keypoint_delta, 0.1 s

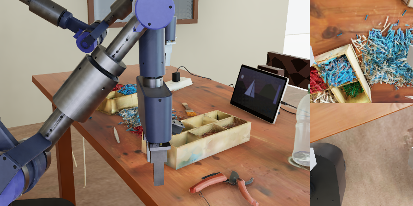R 2 342 659, 3 100 1, 15 1 -99, 90. L 26 271 1388, -1 100 0, 44 0 -90, 90. Camera 452, 0 30 95, 100 -1 0

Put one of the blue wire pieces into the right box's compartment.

R499501502 L501502501501500502501500502
